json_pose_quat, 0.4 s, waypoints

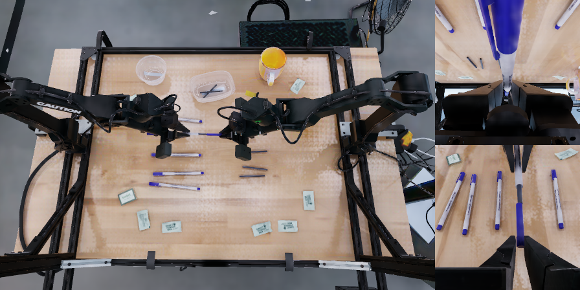R 4 -27 113, 1 79 -62, 100 -1 0, 7. L 6 86 114, -1 -76 -65, 100 -1 0, 8. Camera -309 -17 972, 31 1 -95, 1 -100 -1
{"right": {"position": [0.004, -0.027, 0.113], "rotation": [0.308, -0.640, -0.632, -0.309], "gripper": 0.007}, "left": {"position": [0.006, 0.086, 0.114], "rotation": [0.295, 0.644, 0.640, -0.298], "gripper": 0.008}}

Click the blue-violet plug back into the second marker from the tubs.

{"right": {"position": [0.004, -0.018, 0.113], "rotation": [0.306, -0.641, -0.631, -0.311], "gripper": 0.000}, "left": {"rotation": [0.295, 0.644, 0.639, -0.299], "gripper": 0.000}}
